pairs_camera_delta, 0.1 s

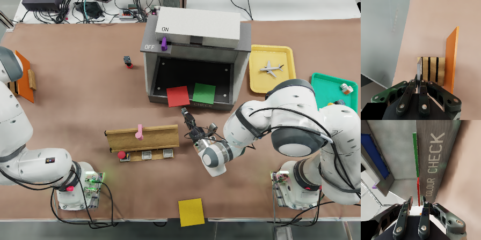R 19 -42 1030, -47 -83 31, 2 35 94, 31. L -980 -252 1074, -22 38 90, 92 -23 32, 7. Camera 1042, -1 -35 -94

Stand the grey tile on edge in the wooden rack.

R: rotation rx=+0.0 ry=-0.1 rz=+0.1 grip=+1 | L: position x=+2 y=+6 z=+7 rotation rx=+0.4 ry=+0.0 rz=+0.0 grip=-7
